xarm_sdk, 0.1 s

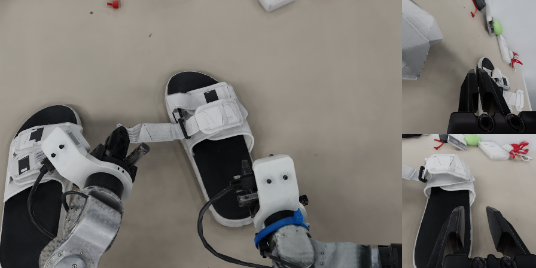R 330 -75 55, 92 9 -38, 13 -99 8, 32. L 388 118 74, 90 -13 -42, 23 -68 70, 2. Camera 83 28 661, 45 -4 -89, -8 -100 0
right.set_servo_cartesian([330.0, -74.9, 55.5, 168.4, -67.0, 18.0])
right.set_gripper_position(331)
left.set_servo_cartesian([388.2, 118.4, 73.8, 121.2, -35.5, 62.4])
left.set_gripper_position(19)

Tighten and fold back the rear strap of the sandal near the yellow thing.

right.set_servo_cartesian([328.7, -72.8, 55.2, 168.6, -66.9, 18.7])
right.set_gripper_position(328)
left.set_servo_cartesian([388.3, 118.5, 73.9, 121.2, -35.5, 62.4])
left.set_gripper_position(0)
